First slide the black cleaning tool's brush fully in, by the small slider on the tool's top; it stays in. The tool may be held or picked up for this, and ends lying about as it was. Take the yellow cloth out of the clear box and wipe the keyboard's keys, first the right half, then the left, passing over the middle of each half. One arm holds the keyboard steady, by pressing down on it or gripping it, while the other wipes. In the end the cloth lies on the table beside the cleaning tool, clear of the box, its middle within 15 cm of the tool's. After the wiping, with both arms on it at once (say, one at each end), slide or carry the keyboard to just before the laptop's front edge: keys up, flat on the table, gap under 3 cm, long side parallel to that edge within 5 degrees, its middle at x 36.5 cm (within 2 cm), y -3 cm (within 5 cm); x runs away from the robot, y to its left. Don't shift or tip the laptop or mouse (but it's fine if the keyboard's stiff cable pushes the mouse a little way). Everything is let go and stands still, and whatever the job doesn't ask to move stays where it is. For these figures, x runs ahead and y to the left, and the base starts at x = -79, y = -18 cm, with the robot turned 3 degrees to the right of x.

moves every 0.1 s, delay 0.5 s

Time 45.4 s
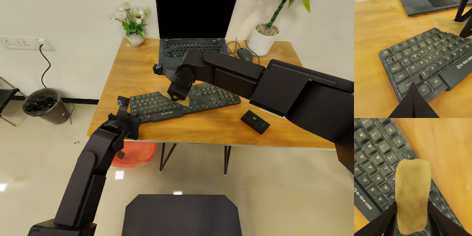C560 R489622349473595516536495593043e569560304 L459624330527553580594501467000e423606217

R488507477495500487500 L500510495
R510506487496500489500 L500510495
R527505495497499493500 L500510495
R539503502498500493500 L500510495
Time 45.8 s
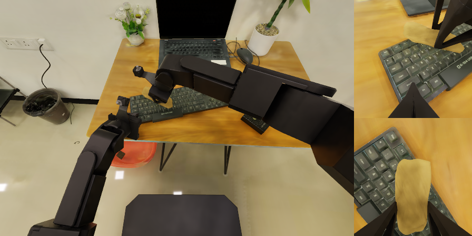C560 R473622346469594517535494593043e558563304 L459624330527553580594501467000e423606217

R547503507498501492500 L500510495
R543501506498500493500 L500510495
R540499503499499493500e525484505 L500510495
R536490499499499495500e528480505 L500510495
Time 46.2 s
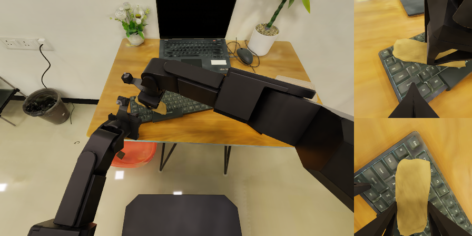C560 R476624341484598510535496594043e555563304 L459624330527553580594501467000e423606217

R534480498501499496500 L500510495
R533484486501497499500 L500510495
R535492475499495501500 L500510495
R541498469498495500500e546486490 L500510495
